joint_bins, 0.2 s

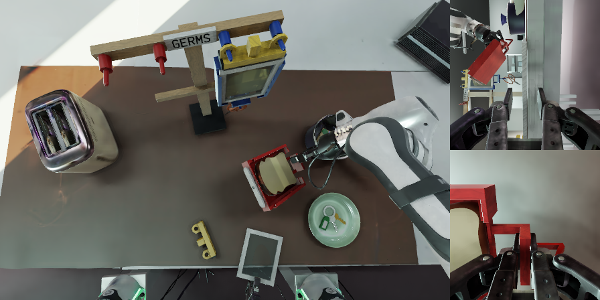R joints 5 13 -3 -112 33 108 -37, 537 -256 109, -23 50 -84, 35 -76 -55, 12. L joints -112 38 0 -123 86 89 -71, 107 -128 2, 97 -24 0, 0 0 -100, 36. Camera 470 4 763, 15 -2 -99, 0 -100 2

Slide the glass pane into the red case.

128 128 128 127 128 128 129 1 128 128 128 128 128 128 128 104
